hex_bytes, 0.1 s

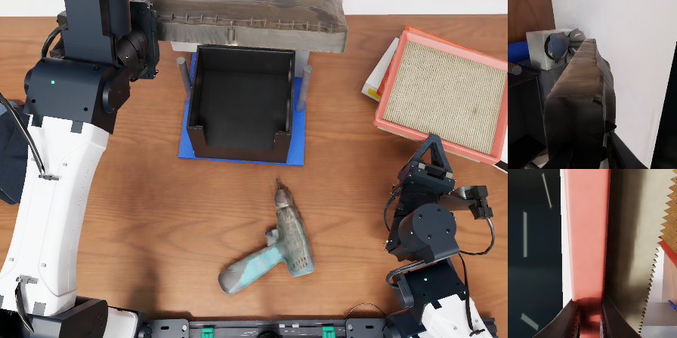R 295 642 284, 35 0 94, -1 100 0, 14. L -159 518 423, 4 57 82, 4 -82 57, 20. Camera 898, 1 94 35, 100 -1 0

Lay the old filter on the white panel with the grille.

8658178357E680B802FFF800800800800800800DA4
